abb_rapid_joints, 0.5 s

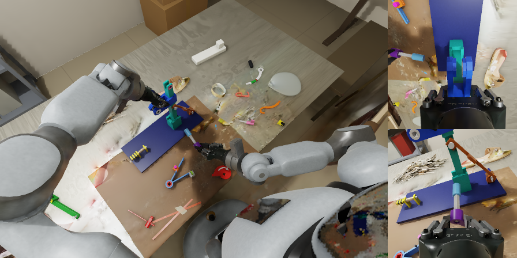R joints -56 42 -36 125 69 -1 54, 399 -68 115, 77 26 -58, 9 -95 -31, 28. L joints 138 71 -74 -71 93 -21 -39, 598 -28 252, 8 -50 -86, 98 18 -1, 42. Camera 138 129 960, 36 -24 -90, -55 -83 0
T_ROB_R: MoveAbsJ [-55.7,42.3,-36.0,125.2,68.6,-0.8,53.9], vmax, fine, tool0;
T_ROB_R: g_MoveTo 28.2;
T_ROB_L: MoveAbsJ [137.6,70.9,-74.3,-70.9,92.8,-20.5,-39.3], vmax, fine, tool0;
T_ROB_L: g_MoveTo 42.0;

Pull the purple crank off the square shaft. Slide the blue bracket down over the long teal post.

T_ROB_R: g_MoveTo 0.0;
T_ROB_L: MoveAbsJ [137.6,70.9,-74.2,-70.8,92.8,-20.3,-39.2], vmax, fine, tool0;
T_ROB_L: g_MoveTo 52.9;
